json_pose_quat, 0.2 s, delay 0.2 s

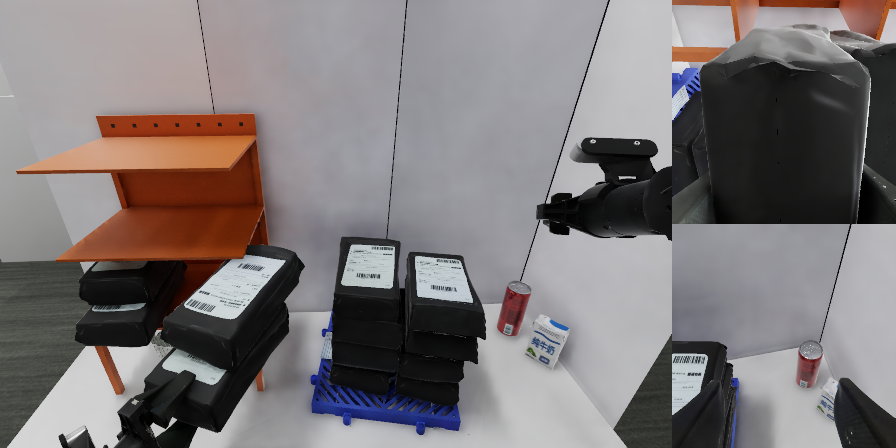R 359 -381 460, 86 -17 -48, -19 -98 1, 55. L 235 180 252, 91 -41 1, 0 2 100, 62. Camera -90 -22 683, 89 -2 -45, -3 -100 -1
{"right": {"position": [0.359, -0.381, 0.460], "rotation": [0.054, 0.858, -0.080, 0.505], "gripper": 0.055}, "left": {"position": [0.235, 0.180, 0.252], "rotation": [0.600, 0.586, 0.389, 0.382], "gripper": 0.062}}

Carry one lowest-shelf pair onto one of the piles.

{"right": {"rotation": [0.055, 0.858, -0.081, 0.504]}, "left": {"position": [0.210, 0.156, 0.252], "rotation": [0.613, 0.628, 0.341, 0.337], "gripper": 0.021}}
